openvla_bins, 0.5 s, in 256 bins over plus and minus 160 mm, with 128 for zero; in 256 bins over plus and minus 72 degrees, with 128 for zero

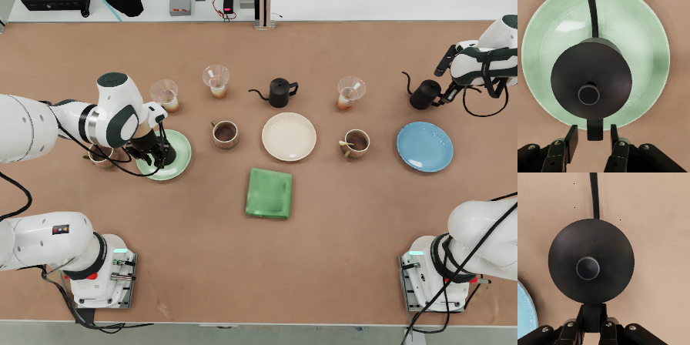R 678 -267 1131, 1 35 94, 59 -76 28, 18. L -344 -35 1030, 1 53 85, 100 0 -2, 40. Camera 1041, -1 -35 -94

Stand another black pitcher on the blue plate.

100 201 66 128 144 169 0 124 95 116 150 164 178 114
